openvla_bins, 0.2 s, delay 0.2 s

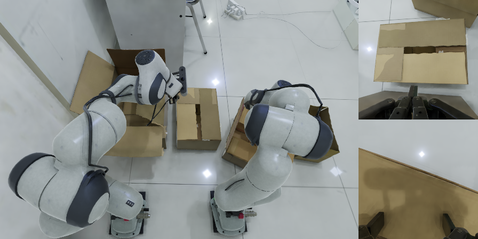R 462 18 1200, 0 49 87, 99 11 -6, 88. L -12 -108 988, 29 29 91, 4 95 -32, 1. Camera 1165, 2 -47 -88

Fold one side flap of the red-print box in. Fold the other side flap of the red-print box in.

131 119 107 131 115 113 255 128 128 128 128 128 128 1
